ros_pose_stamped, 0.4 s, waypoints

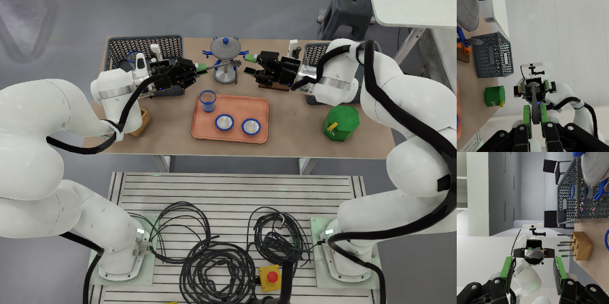R 483 -36 272, 31 95 0, -1 1 -100, 50. L 463 109 270, 30 -95 0, 0 0 100, 12. Camera -226 25 1047, 45 0 -89, 1 -100 1
right_pose: {position: {x: 0.4826, y: -0.0355, z: 0.2722}, orientation: {x: -0.697, y: 0.113, z: -0.108, w: 0.700}}
right_gripper: {position: 0.0497}
left_pose: {position: {x: 0.4627, y: 0.1088, z: 0.2700}, orientation: {x: 0.699, y: 0.105, z: 0.109, w: 0.699}}
left_gripper: {position: 0.0117}

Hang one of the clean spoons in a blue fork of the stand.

right_pose: {position: {x: 0.4865, y: -0.0006, z: 0.2688}, orientation: {x: -0.700, y: 0.109, z: -0.112, w: 0.696}}
left_pose: {position: {x: 0.4629, y: 0.1090, z: 0.2702}, orientation: {x: 0.700, y: 0.105, z: 0.108, w: 0.698}}
left_gripper: {position: 0.0001}
